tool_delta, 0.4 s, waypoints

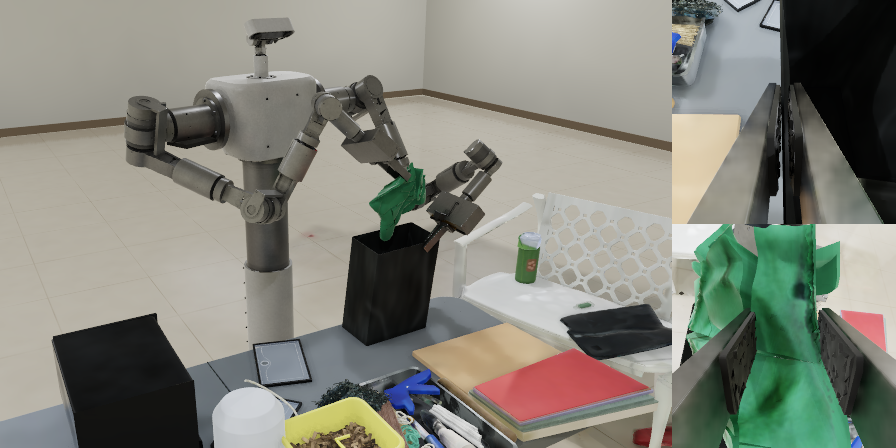R 185 518 1818, 70 69 19, 49 -27 -83, 33. L 268 735 1829, -65 67 -36, -50 -1 87, 3. Camera 1020, 0 34 94, 100 0 0

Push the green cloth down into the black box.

R447488568501481501467 L500500500500500500497
